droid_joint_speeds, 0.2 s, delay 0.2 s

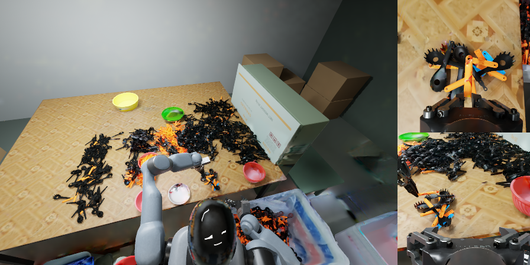R joints -79 33 12 138 65 -27 44, 409 -200 171, 78 14 -60, 15 -99 -2, 103. L joints -41 -78 106 -69 -90 31 25, 583 -1 90, 11 -28 -95, -94 -34 0, 13. Camera -109 45 1310, 70 2 -71, 7 -100 3

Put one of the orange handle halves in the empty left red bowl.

[0.00, 0.00, 0.00, 0.00, 0.00, 0.00, 0.00, 0.40, -0.18, 0.30, 0.10, -0.38, 0.12, -0.07, -0.01, 1.00]
